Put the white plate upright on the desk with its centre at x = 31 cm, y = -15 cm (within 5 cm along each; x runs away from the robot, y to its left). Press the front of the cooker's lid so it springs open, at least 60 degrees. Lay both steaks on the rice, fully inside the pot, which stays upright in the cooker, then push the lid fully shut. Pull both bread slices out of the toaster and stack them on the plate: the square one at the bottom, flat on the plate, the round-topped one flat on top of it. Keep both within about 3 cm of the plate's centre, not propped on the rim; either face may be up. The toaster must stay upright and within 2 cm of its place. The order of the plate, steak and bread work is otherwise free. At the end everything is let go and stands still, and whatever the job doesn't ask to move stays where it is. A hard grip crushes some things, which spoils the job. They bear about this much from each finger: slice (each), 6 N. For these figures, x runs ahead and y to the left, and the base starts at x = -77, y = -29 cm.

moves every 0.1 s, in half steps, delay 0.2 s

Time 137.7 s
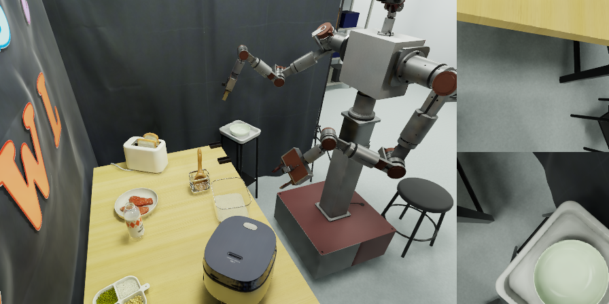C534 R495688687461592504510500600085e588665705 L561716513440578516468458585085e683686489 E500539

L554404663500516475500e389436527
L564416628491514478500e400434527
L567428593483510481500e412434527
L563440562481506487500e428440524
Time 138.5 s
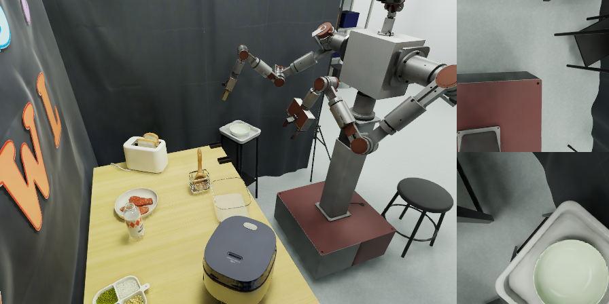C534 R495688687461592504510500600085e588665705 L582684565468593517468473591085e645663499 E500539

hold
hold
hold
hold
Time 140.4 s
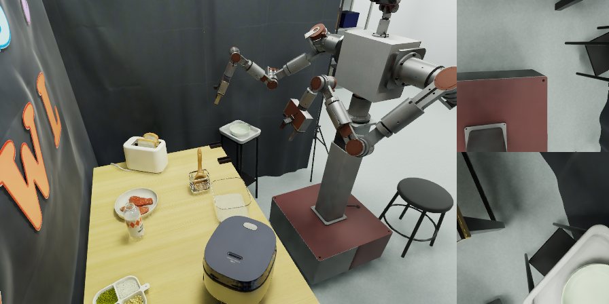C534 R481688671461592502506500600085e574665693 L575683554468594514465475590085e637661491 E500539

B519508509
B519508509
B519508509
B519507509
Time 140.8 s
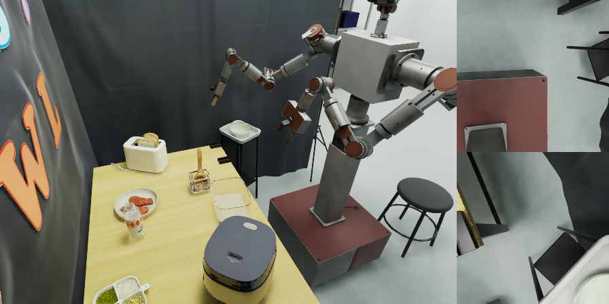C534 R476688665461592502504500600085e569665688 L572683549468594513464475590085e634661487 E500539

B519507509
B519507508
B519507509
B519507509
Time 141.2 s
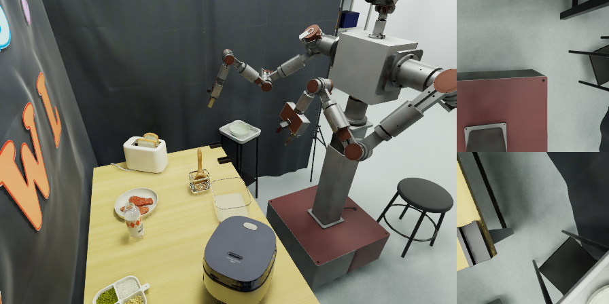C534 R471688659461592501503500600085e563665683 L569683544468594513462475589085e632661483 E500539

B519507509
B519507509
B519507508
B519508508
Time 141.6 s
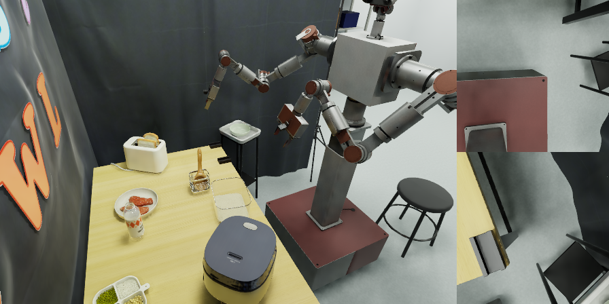C534 R466688652461592500501500600085e558665678 L566683539467594512461475588085e630661479 E500539

B519508508
B519508509
B519507509
B519507509
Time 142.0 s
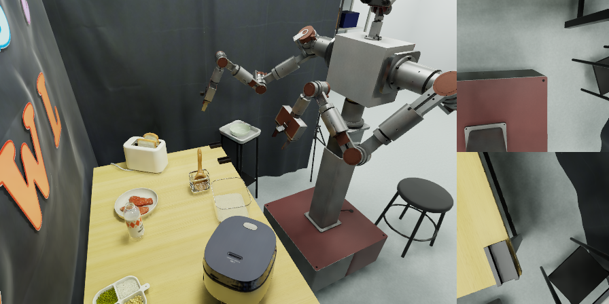C534 R462688645461592500499500600085e553665673 L563683534467594511459475588085e628661475 E500539

B519507509
B519507509
B519507509
B519507509
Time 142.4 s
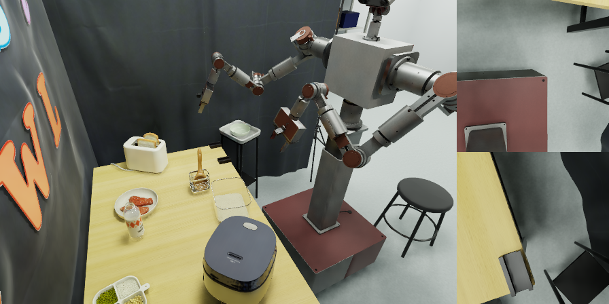C534 R457688639461592499498500600085e548665667 L560683529467594511458475587085e626661471 E500539

B519507509
B519507508
B519507508
B519507509
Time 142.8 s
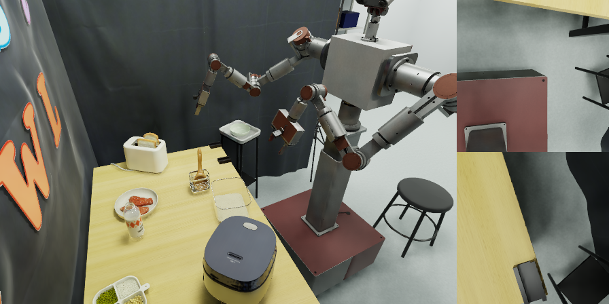C534 R453688632461592499496500600085e543665662 L557683524467594510456475587085e625661467 E500539

B519507509
B519507509
B519508509
B519508509
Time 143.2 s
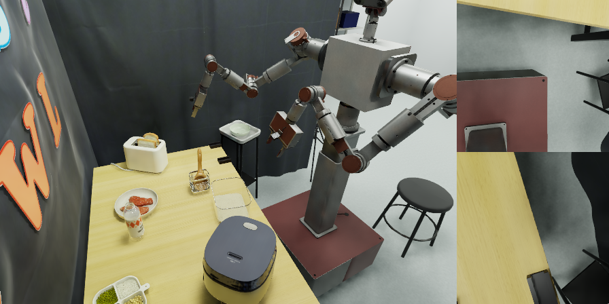C534 R448688625461592498495500600085e538665656 L555683518467594510455475586085e623661462 E500539

B519508508
B519507509
B519507508
B519507508
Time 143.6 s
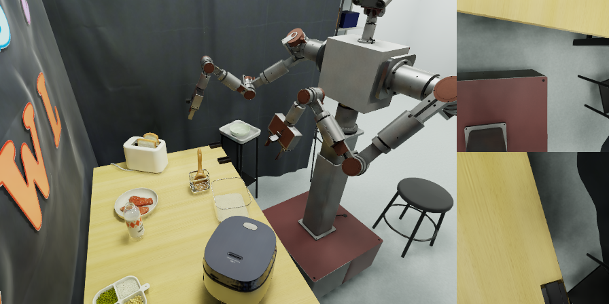C534 R444688618461592497493500600085e533665651 L552683513467594509454475585085e621661458 E500539

B519507509
B519507509
B519507509
B519507509
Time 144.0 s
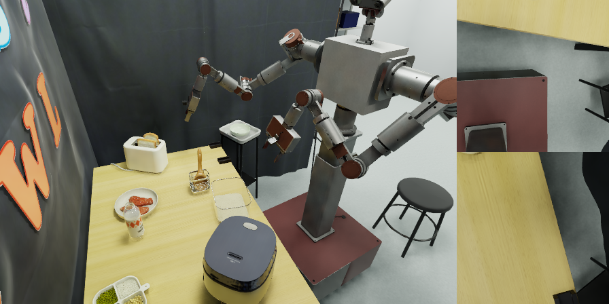C534 R440688611461592497491500600085e528665645 L550683508466594509452475584085e619661454 E500539

B519507509
B519507509
B519507509
B519507509
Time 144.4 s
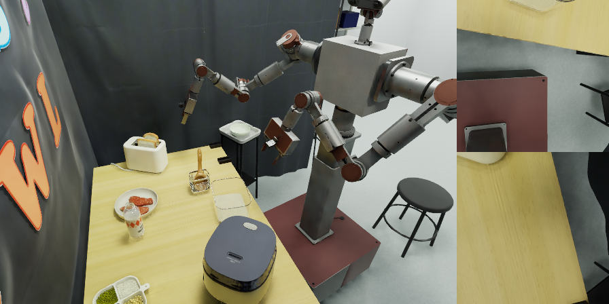C534 R436688604461592496490500599085e524665640 L547683503466594508451475584085e618661450 E500539

B519507508
B519507508
B519507509
B519507509
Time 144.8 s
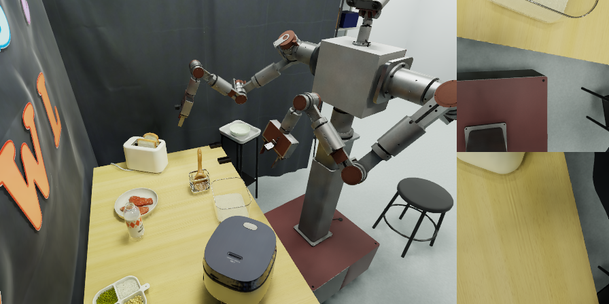C534 R432688597461592495488500599085e519665634 L545683497466594508450475583085e616661446 E500539

B519507509
B519507509
B519507509
B519507508
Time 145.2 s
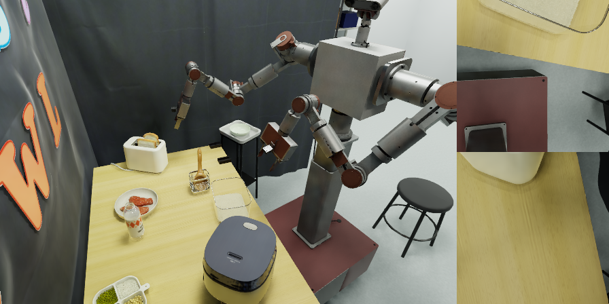C534 R428688589461592495487500599085e515665628 L542683492466594507448475582085e615661441 E500539

B519507508
B519507509
B519507509
B519507509
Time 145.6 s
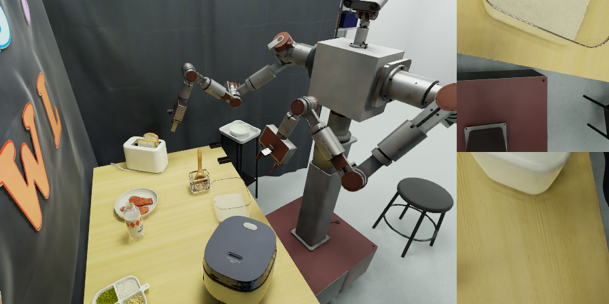C534 R424688582461592494485500599085e510665622 L540683486466594507447475581085e613661437 E500539

B519507509
B519507509
B519507508
B519507508
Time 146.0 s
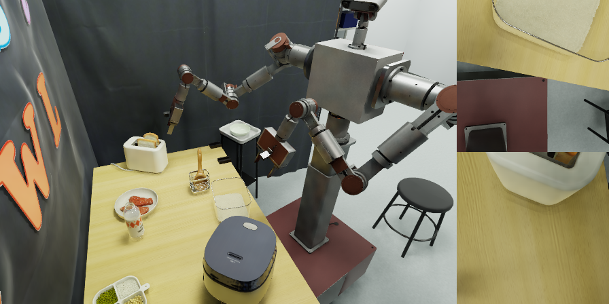C534 R420688575461592494483500599085e506665616 L538683481466594506446475580085e612661433 E500539

B519507509
B519507509
B519507509
B519507509
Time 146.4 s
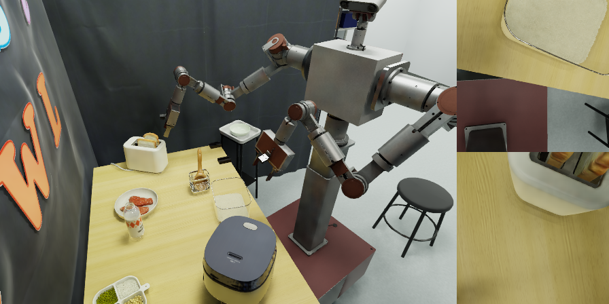C534 R417688568461592493482500598085e502665610 L536683476466594506445475579085e611661429 E500539

B519507509
B519507508
B519507509
B519507509
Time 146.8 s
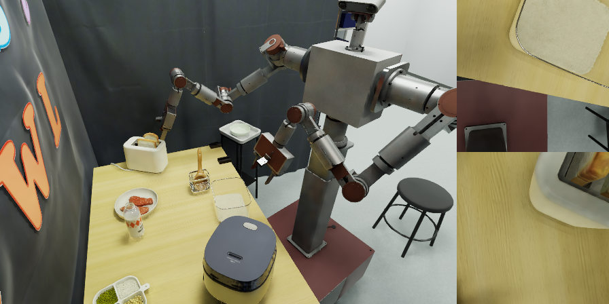C534 R414688560461592492480500598085e498665604 L534683470466594505443475578085e610661424 E500539

B519507509
B519507509
B519507508
B520507508
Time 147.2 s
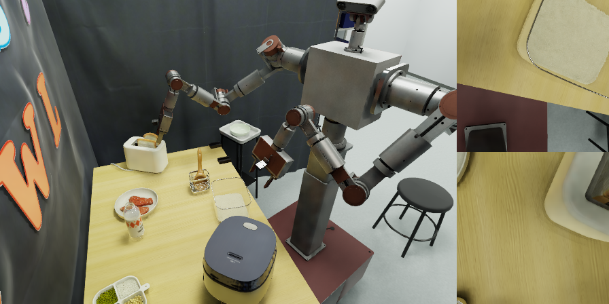C534 R410688552461592492479500598085e494665598 L532683464466594504442475578085e609661420 E500539

B520507509
B520507509
B519507509
B519507509
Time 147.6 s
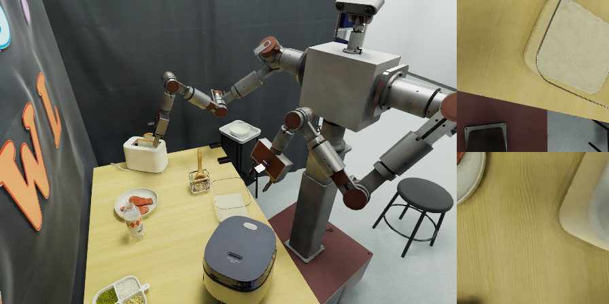C534 R407688545462592491477500597085e490665592 L531683459466594504441475577085e607661415 E500539

B519507509
B519507508
B519507509
B519507509
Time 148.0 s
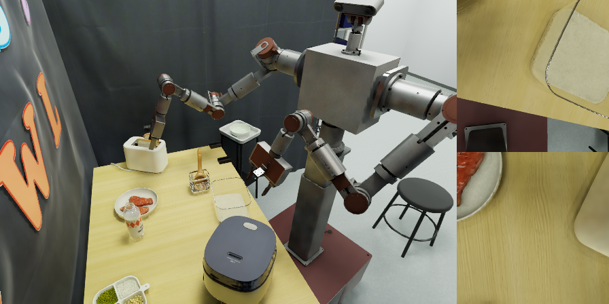C534 R404688537462592490476500597085e486665585 L529683453466594503440475576085e607661411 E500539

B519507509
B519507509
B519507508
B519507508
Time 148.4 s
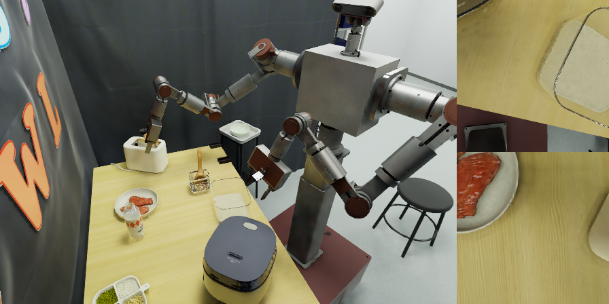C534 R401688529462592490474500597085e482665579 L527683447465594503438475575085e606661407 E500539

B519507508
B519507509
B519507509
B519507509
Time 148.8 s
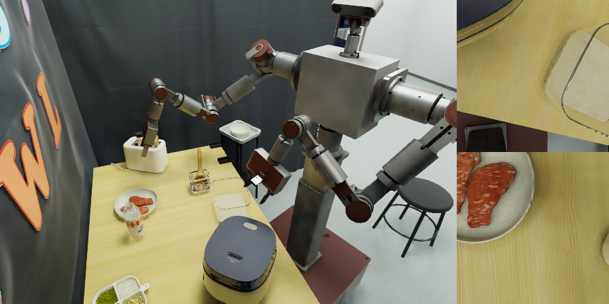C534 R399688522462592489473500596085e479665573 L526683442465594502437475574085e605661402 E500539

B519507509
B519507509
B519506509
B519506509
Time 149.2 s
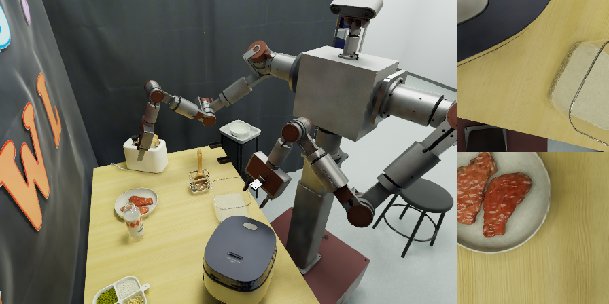C534 R396688514462592489471500596085e476665566 L525683436465594502436475573085e604661398 E500539

B519506509
B519507509
B520507509
B520507508
